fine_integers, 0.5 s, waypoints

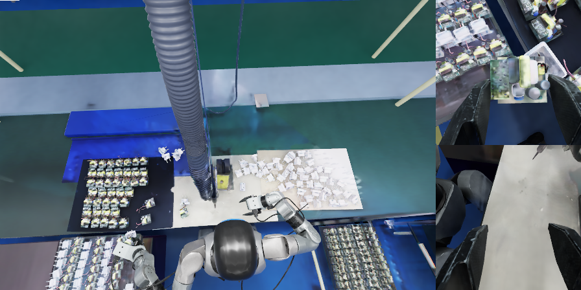R 151 -72 103, -14 79 -59, 99 17 -1, 51. L 25 440 91, 32 63 -70, 90 -43 3, 46. Camera 67 52 1064, 39 -3 -92, -6 -100 0
15140,-7249,10264,-14936,-17695,-7450,5118,2523,44021,9119,-21761,-13972,-9280,4650

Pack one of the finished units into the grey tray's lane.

15150,-7251,10260,-14948,-17691,-7463,5074,-4474,48021,1624,-21385,-15327,-7887,108
